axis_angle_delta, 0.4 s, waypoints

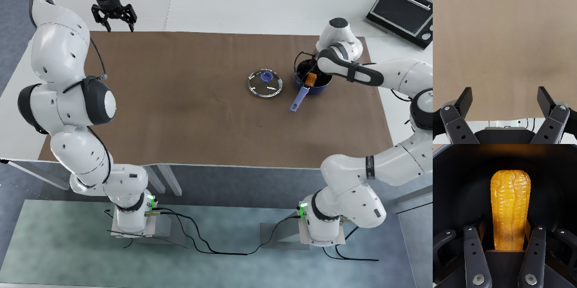R 615 -397 21, 1 1 -100, -37 -93 -2, 58. L 562 437 343, -3 -3 -100, 0 -100 3, 88. Camera -245 23 1077, 42 3 -91, 5 -100 -1

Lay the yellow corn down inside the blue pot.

right position: 0.0 -0.2 3.8; rotation: -0.93 -0.27 -0.25 0.4; gripper: 5.8
left gripper: 8.8
